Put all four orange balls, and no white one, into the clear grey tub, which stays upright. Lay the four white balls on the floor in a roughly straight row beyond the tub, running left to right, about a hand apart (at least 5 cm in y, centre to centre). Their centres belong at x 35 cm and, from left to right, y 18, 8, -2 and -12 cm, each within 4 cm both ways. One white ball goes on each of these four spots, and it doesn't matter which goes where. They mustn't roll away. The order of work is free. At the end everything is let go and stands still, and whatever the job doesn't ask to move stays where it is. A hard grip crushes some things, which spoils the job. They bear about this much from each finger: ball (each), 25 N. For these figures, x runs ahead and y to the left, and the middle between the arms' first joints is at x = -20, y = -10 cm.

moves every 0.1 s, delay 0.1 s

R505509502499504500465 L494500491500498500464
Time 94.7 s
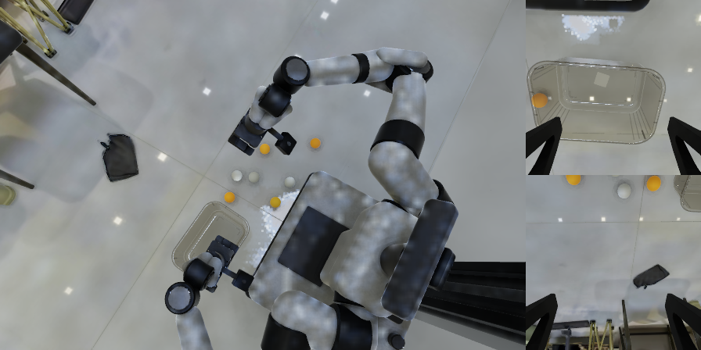C576 R489704330472595513451498413089e585665351 L471741245503600498453500412089e491673164

R510519504498509499464 L488500481500496500464
R520537509497516498477e526486498 L478501464500494501477
R526547512496520498500e530479496 L473502452500492500500
R533554515496523496500 L467503441498491501500
R534559515495525496500 L463503437497489502500
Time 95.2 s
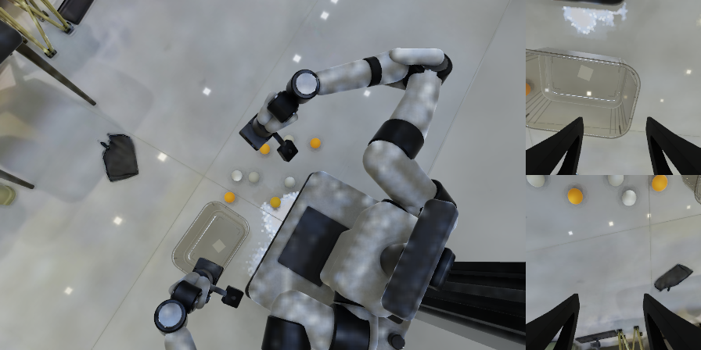C576 R497719334476596514428493431053e594662350 L460741229502600501461502408052e493656162

R535560514495526496500 L466501444498490502500
R537561512495525496500 L469497454499491502500
R534557512495524497500 L477496469500494502500
R532554512495524497500 L485498477500496501500
R530551514495523497500 L494499490e502501498
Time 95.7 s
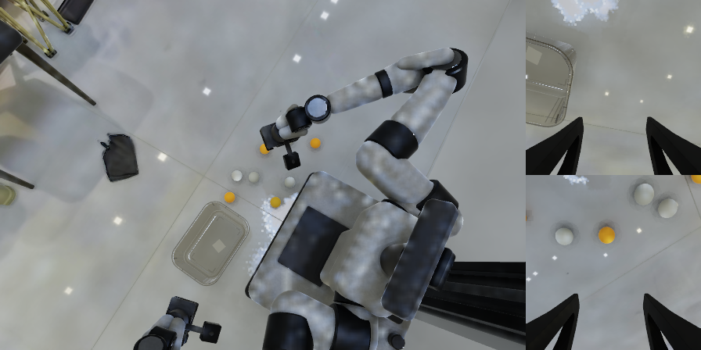C576 R512747342486598514405491470053e600660348 L448742210500600499473499404053e495640165

R531550512495522497500 L497499495
R532547512495522498500 L498498501
R534546512494522498500 L498499500
R538544514494523497500
R540542515495523497500e499505498
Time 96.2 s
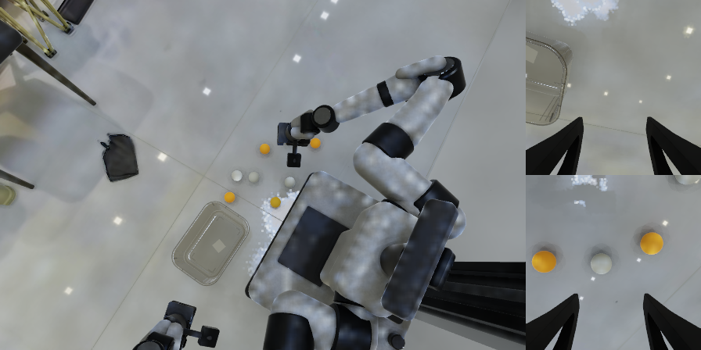C576 R527770349493599509401493510053e602666348 L447741208500600499474499403052e495640164

R542538515495523498500e499502498
R536532519496523499500
R527522523498520501500
R534524517496518499500
R529519509496513498500
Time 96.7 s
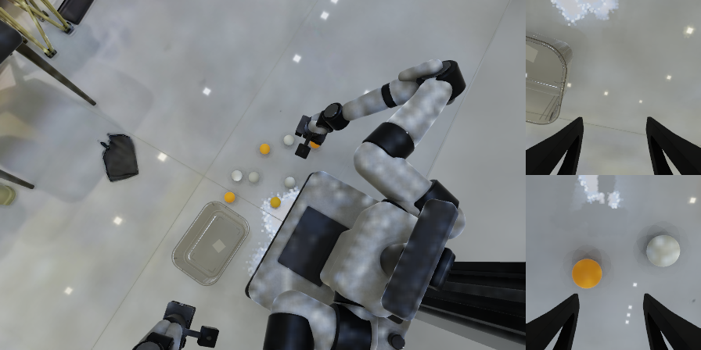C576 R546786358498600503412497547053e602668347 L447741208500600499474499403053e495640164

R521513506497509499500
R509505502499504500500
R504502501
hold
hold
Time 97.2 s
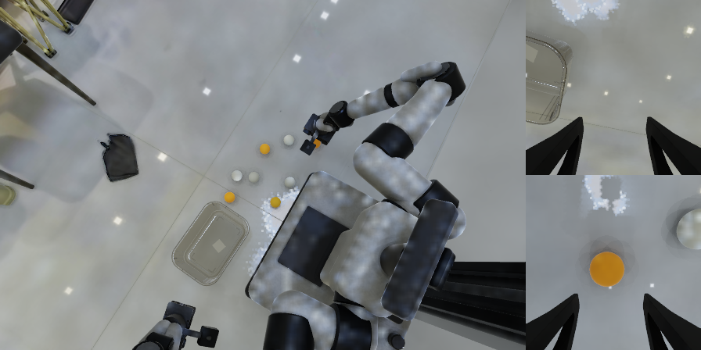C576 R551789360499600501416499554053e603671346 L447741208500600499474499403053e495640164

R504514500
R507528500
R506536497
R501535491
R497524494
R498515495
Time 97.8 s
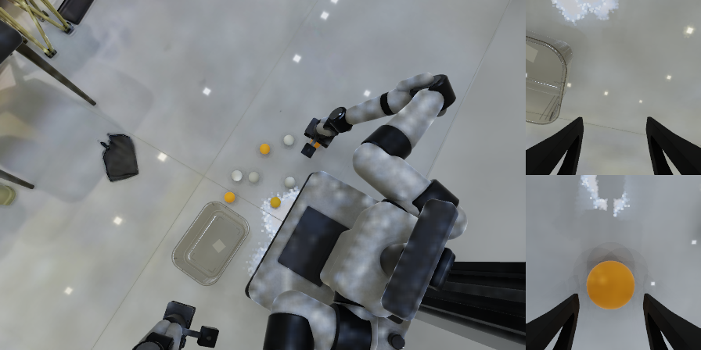C576 R553802361499600502416499554053e603680345 L447741208500600499474499403053e495640164

R499507497499499500495
R499503498499499500495
R500501498499500500494
R501501497499500500494
R501501497499500499495
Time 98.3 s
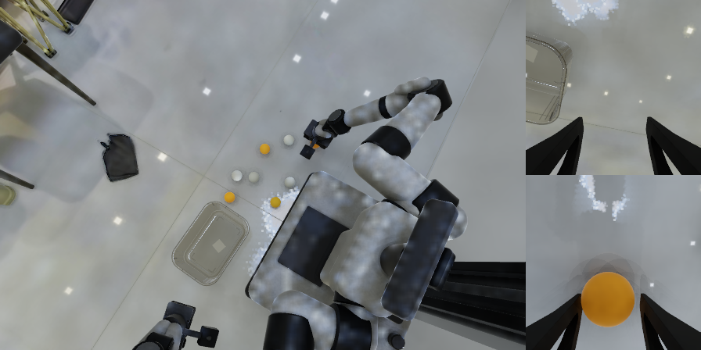C576 R552804361499600502416498554044e603682344 L447741208500600499474499403053e495640164

R501501497499500499494
R500501498499500500494
R500500499499500500494
R500500499500500500494
R500500500500500500494
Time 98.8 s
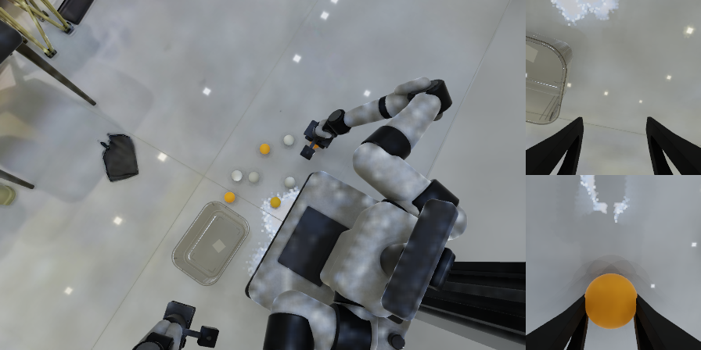C576 R552804360499600501416499554034e603683344 L447741208500600499474499403053e495640164

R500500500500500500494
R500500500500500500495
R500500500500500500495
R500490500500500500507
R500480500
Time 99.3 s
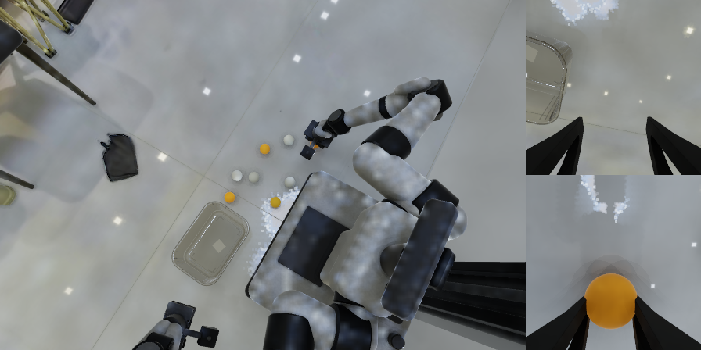C576 R552803359499600500416499554033e603680345 L447741208500600499474499403053e495640164

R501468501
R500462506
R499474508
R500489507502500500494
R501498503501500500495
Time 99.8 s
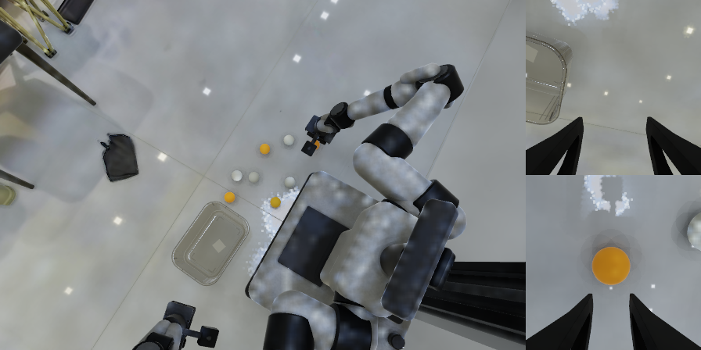C576 R552792360499600500415499553028e603671347 L447741208500600499474499403053e495640164

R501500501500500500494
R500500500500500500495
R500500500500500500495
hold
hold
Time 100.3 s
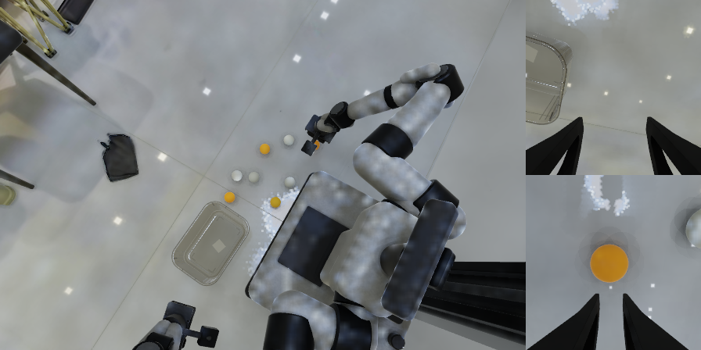C576 R552792360500600500416499553019e603670347 L447741208500600499474499403053e495640164

hold
R500500500500500500535
R500500500500500500535
R500500500500500500523
R500500500500500500505
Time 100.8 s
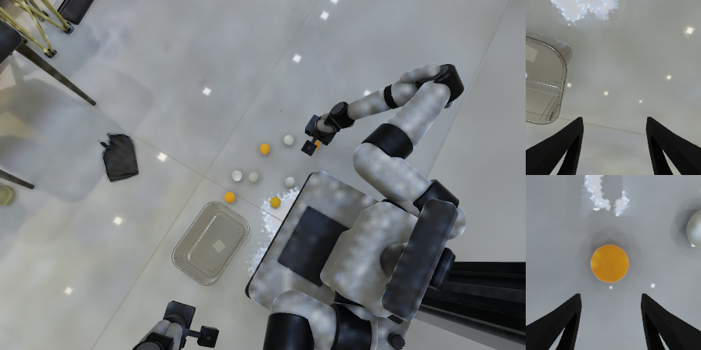C576 R552792360500600500416499553052e603671346 L447741208500600499474499403053e495640164

hold
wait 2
R499510495
R497520491
R497529491
R498531494
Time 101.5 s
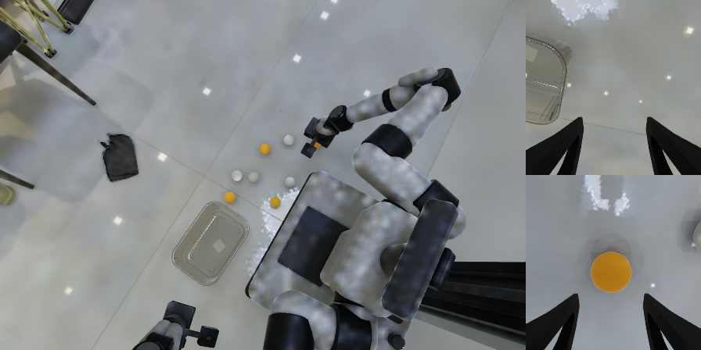C576 R552798357499600500416499554053e603676346 L447741208500600499474499403053e495640164

R499523499
R498515498
R497506498499499500495
R498502501500499500495
R499500501500500500494
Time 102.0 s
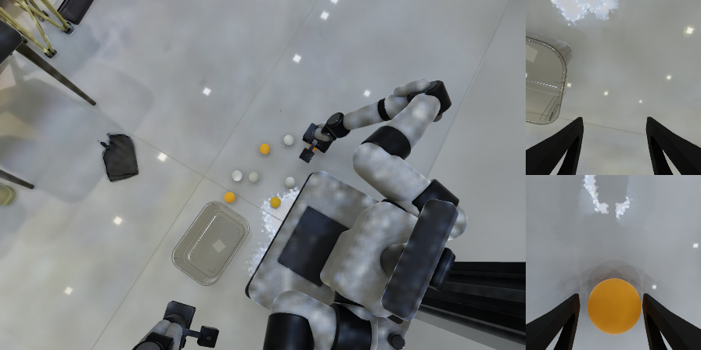C576 R552805357500600500416500554048e603683344 L447741208500600499474499403053e495640164

R499500501500500500494
R499500501500500500495
R499500501500500500494
R499500500500500500494
R500500499500500500494
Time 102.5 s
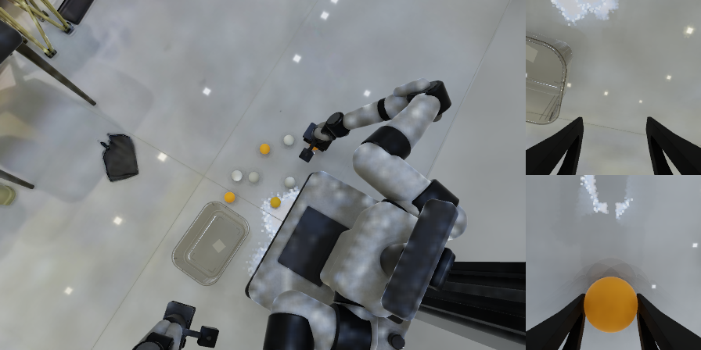C576 R552804358500600500416499554037e603683344 L447741208500600499474499403053e495640164

R500500499500500500494
R500500500500500500494
R500500500500500500494
R500500500500500500495
R500500500500500500495
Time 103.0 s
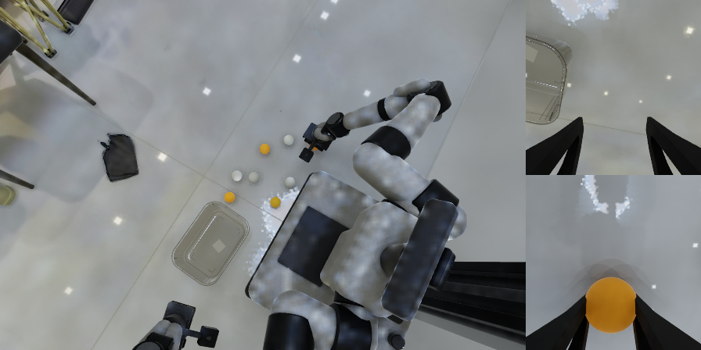C576 R552805358500600500416499554033e603682344 L447741208500600499474499403053e495640164

R500490500500500500507
R500480500
R500468501
R501462506
R500474507
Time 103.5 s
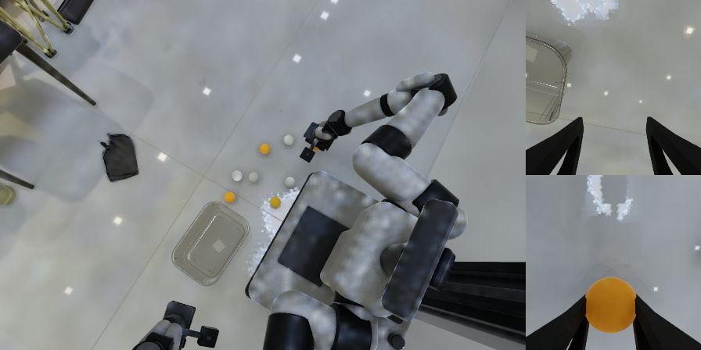C576 R552795355500600498416501554033e603677346 L447741208500600499474499403053e495640164

R500489508
R501499503
R501500501
hold
hold
hold
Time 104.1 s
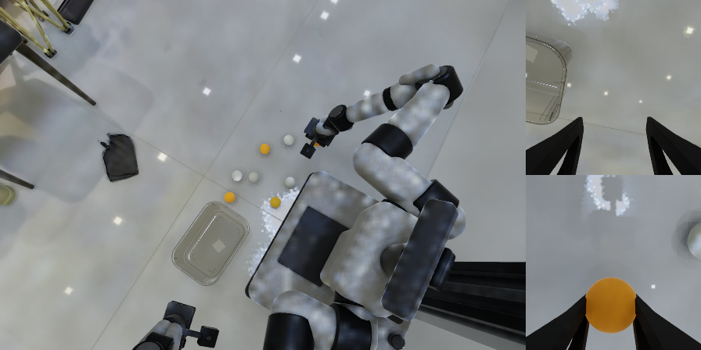C576 R551792357500600500415500553033e603671346 L447741208500600499474499403053e495640164

hold
hold
R499489500
R499478499
R488467493
R479462488
